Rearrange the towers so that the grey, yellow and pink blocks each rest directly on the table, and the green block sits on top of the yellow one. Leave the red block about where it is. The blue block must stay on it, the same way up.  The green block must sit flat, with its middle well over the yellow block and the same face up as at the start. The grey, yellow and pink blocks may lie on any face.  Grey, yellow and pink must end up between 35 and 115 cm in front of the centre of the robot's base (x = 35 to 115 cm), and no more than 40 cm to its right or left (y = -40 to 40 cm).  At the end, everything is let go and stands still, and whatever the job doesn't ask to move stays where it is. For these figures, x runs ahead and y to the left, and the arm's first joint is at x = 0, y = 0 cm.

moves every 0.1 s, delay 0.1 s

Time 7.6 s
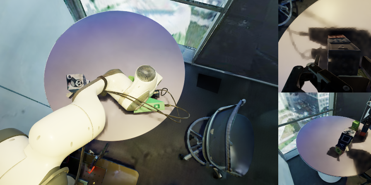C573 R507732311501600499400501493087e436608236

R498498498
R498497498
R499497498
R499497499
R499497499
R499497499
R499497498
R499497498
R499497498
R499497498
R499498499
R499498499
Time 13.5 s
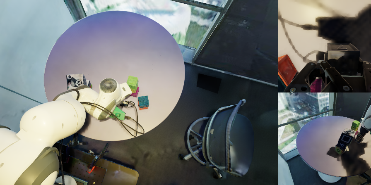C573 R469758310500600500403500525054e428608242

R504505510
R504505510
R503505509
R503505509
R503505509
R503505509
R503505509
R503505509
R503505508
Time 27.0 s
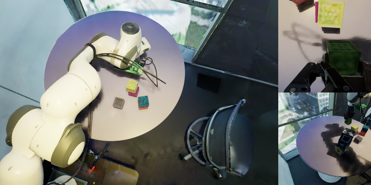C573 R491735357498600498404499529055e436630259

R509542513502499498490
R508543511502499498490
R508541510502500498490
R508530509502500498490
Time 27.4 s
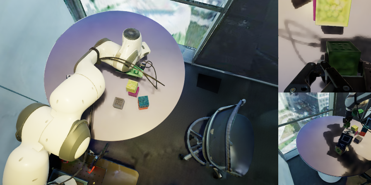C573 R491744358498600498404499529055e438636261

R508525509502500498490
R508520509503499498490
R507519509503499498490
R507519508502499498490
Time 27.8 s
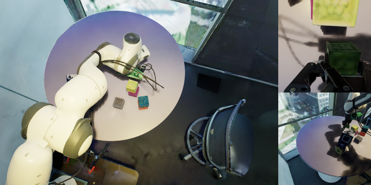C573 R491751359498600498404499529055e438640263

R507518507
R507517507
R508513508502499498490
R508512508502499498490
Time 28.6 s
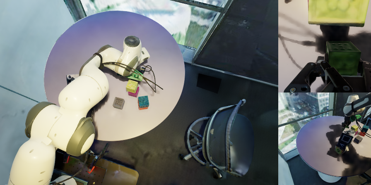C573 R491757359499600498404499529054e439643264

R507507506
R506506505
R506505505
R506505505
R506505505
R506505505
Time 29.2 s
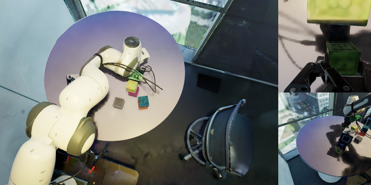C573 R492758360499600499404499529054e439644264

R506505504
R505504503
R503502502
R502501502
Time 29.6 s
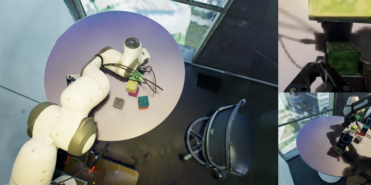C573 R492759360500600500404500529054e439645264

R502501502
R502501502
R502501502
R502501502
R502501502
R502501501
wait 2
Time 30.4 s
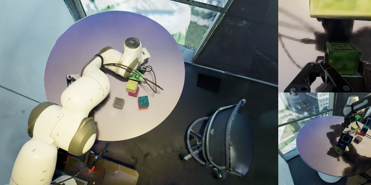C573 R493759360500600500404500529054e440645264

hold
R500501500499500500533
R500501500499500500533
R500501500499500500533
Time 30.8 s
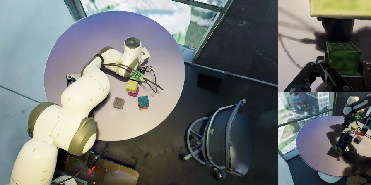C573 R493759361500600500404500529058e440645264

R500501499499500500526
R499500498499500500517
R499499498499500500508
R499498498
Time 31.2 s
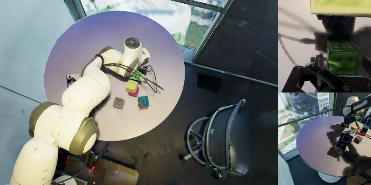C573 R493760361500600500404500528087e440646265

R499498498
R499498498
R498499498
R498499497
R498499497
R498499497
R498485497
R498472497
R497449491
R496429484
R493421468
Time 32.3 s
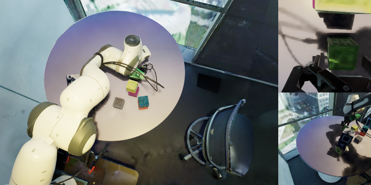C573 R494753362501600501404501528087e439643263

R490422451
R489446452
R486464447498500502500
R485479447498499502500
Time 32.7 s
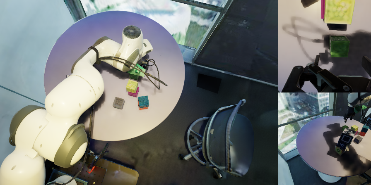C573 R495733357502600502404501529087e437629257

R486487449
R488488455
R489488461
R490489468
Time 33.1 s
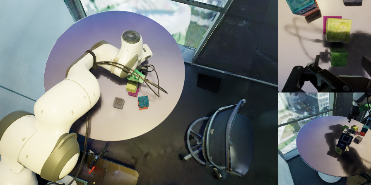C573 R493729346500600500404500529087e435620251

R491493472
R492496475
R494499477
R495500478
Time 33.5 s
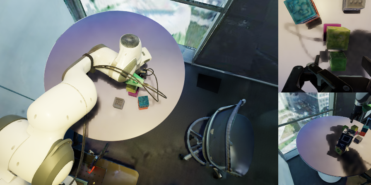C573 R492728341500600499404500529087e434615247

R495500479
R495500479
R496498482
R496497485
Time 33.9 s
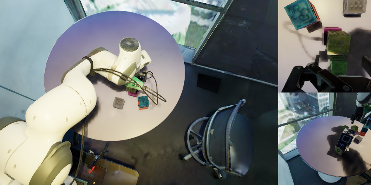C573 R491729338500600499404500529087e433614246

R497496487
R497496489
R497496489
R497497490
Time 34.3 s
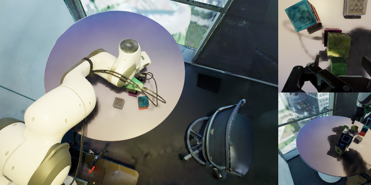C573 R491729337500600500404500529087e433613245

R497498491
R497499492
R498500492
R498500492
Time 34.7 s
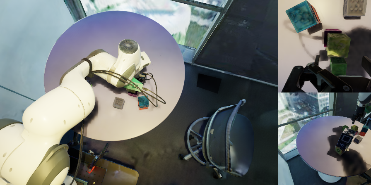C573 R491728336500600500404500529087e433612244

R498499493
R498499495
R498499495
R498499496
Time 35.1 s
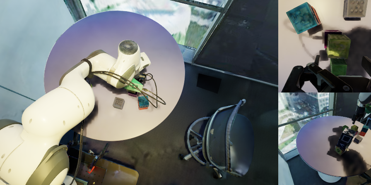C573 R491728335500600500404500529087e433612244

R498499496
R498499496
R498500496
R498500496
R498500496
R499499497
R499499497
R499499498
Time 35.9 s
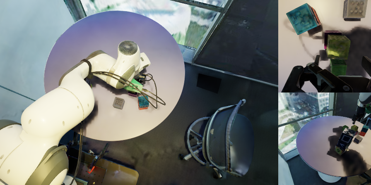C573 R491728335500600500404500528087e432612244

R499500498
R499500498
R499500498
R499500498
R497509498500502500500
R496518499
R495527500500504500500
R496532502500505500500
R496532504500505500500
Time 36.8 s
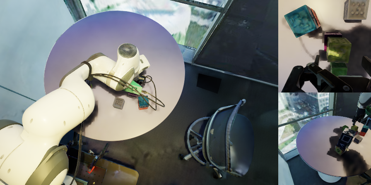C573 R490732334500600500404500529087e433612244

R497530506500505500500
R497523506500505501500
R498519506500505501500
R499516506500505501500
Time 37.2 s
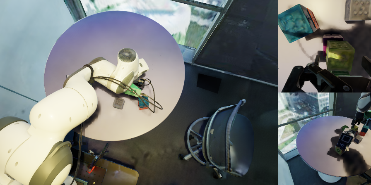C573 R490739333500600500405501530087e434614246

R499515507500504500500
R499515507500504500500
R499515507500504500500
R499515507500504500500
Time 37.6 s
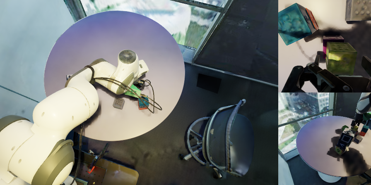C573 R489743333500600499405501530087e434616247

R499512507500504500500
R499509507500504500500
R499507507500504500500
R500505507500504500500
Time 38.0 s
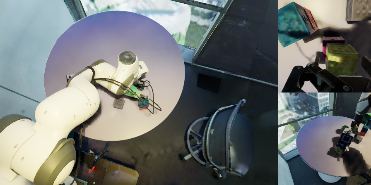C573 R489744333500600499405501531087e435617248

R500505506500504500500
R500505506
R501504506
R501504506
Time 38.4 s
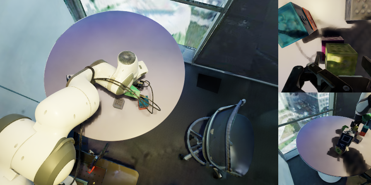C573 R489745334501600499405501532087e434617248

R501504506
R501503506
R501503506
R501503505
R501503505
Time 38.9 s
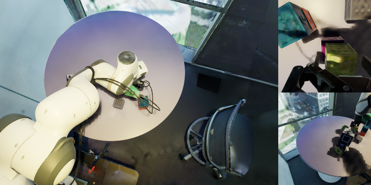C573 R489745334501600499405501533087e434617249

R502502505
R501502505
R501502505
R501502505
R501502505
R501502505
R501502504
R501501503
hold
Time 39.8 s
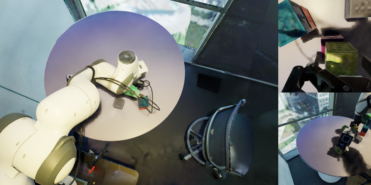C573 R489746335501600500406501534087e435618249

hold
hold
R499499498
R499499498
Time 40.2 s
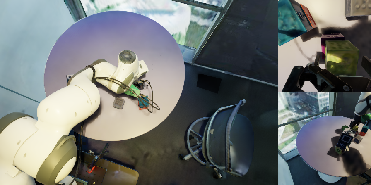C573 R489746335501600500406501534087e435618250

R499499498500499501460
R499499498500499501460
R499499498500499501460
R499499498500499501460
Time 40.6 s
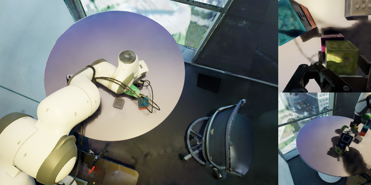C573 R489746335501600500406501534065e435618250

R499499498500499501460
R499499498500499501460
R499499498500499501460
R499499498500499501460
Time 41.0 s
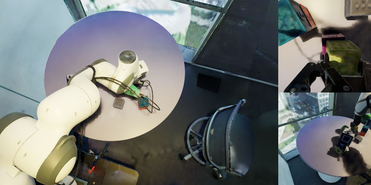C573 R489746336500600500406500534055e435618250

R499499498500499501460
R499499498
R498499498
R498499498
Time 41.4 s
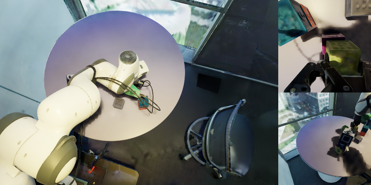C573 R490746335500600500406500534055e435618250

R498499499
R496487500
R494474502
R484470512
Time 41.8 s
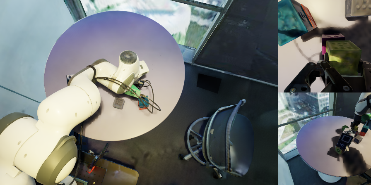C573 R489745335500600500406500534055e434618249

R475470522
R467474529
R474484523
R473495525
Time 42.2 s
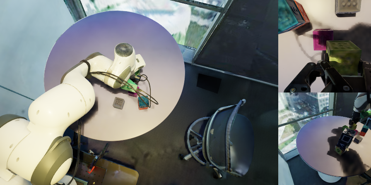C573 R483737341499600501405498531055e432616249

R474504526499503498490
R471509531499503498490
R477510528499503498490
R477514530499503498490
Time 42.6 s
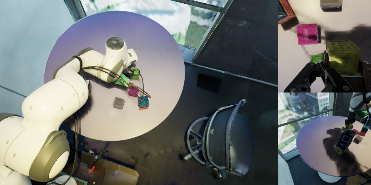C573 R474737347498600501405498531055e429617251

R478517531499503498490
R475519534499503498490
R481517529498503497490
R481521529498503497490
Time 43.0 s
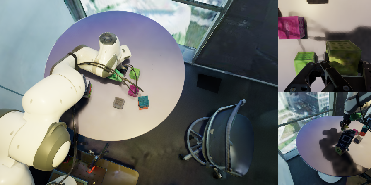C573 R466741355497600501405497531055e428621256

R483525528499502497490
R484527527499502497490
R486527525499502497490
R492526520499503496490
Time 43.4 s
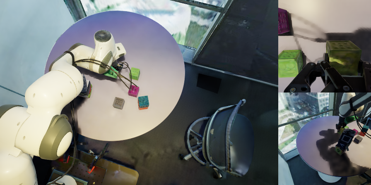C573 R459747361497600500405497531055e426627260

R497523516500503496490
R501520512500503496490
R503517510500502496490
R503515510501502496490
